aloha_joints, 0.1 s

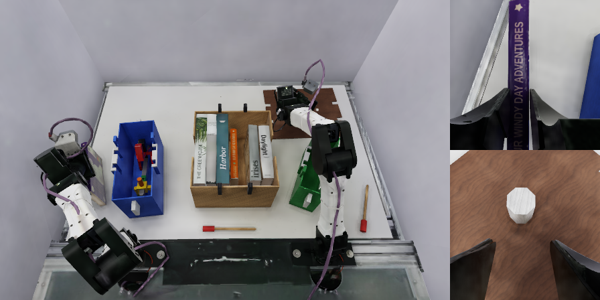R joints 12 127 90 -8 46 33, 549 -305 66, 63 -61 -48, -68 -73 3, 59. L joints 41 62 38 -15 19 14, 263 476 130, 77 25 -59, 31 -95 0, 22. Camera -162 15 944, 51 -1 -86, -1 -100 0
[0.717, 1.084, 0.668, -0.254, 0.330, 0.246, 0.26, 0.211, 2.211, 1.579, -0.139, 0.802, 0.581, 0.69]

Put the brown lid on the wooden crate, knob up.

[0.717, 1.084, 0.668, -0.254, 0.330, 0.246, 0.00, 0.208, 2.209, 1.581, -0.131, 0.796, 0.581, 0.70]
